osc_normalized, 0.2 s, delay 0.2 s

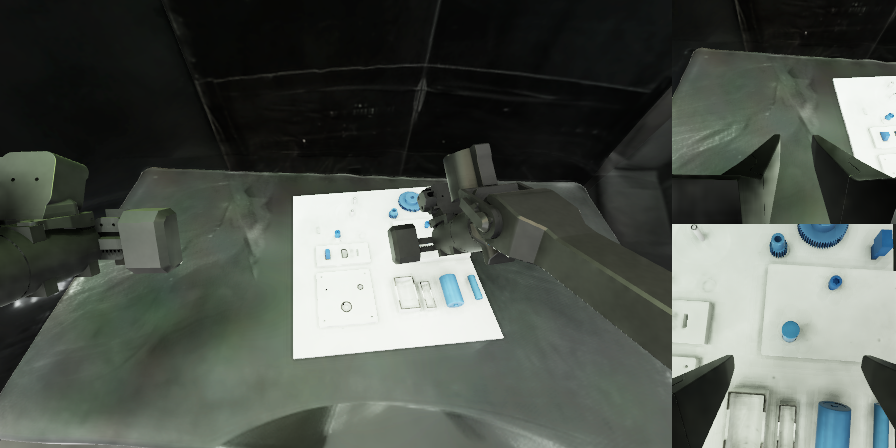R 445 -170 95, 44 8 -90, 18 -98 -1, 86. L 352 253 267, 75 0 -67, 2 -100 2, 21. Camera 153 -3 551, 59 2 -81, 2 -100 -1

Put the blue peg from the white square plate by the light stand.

[-0.001, -0.002, 0.005, 0.000, 0.000, 0.000, -1.00, 0.000, 0.000, 0.000, 0.000, 0.000, 0.000, 0.50]
